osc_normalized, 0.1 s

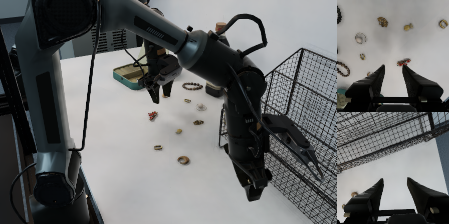R 315 -411 89, 17 -6 -98, -34 -94 0, 59. L 336 6 64, 7 -6 -100, -93 -36 -4, 42. Camera -8 -715 507, 38 76 -53, 89 -45 0

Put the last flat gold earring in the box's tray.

[0.000, 0.000, 0.000, 0.000, 0.000, 0.000, -0.19, 0.001, -0.090, -0.011, -0.012, -0.002, 0.060, 0.14]
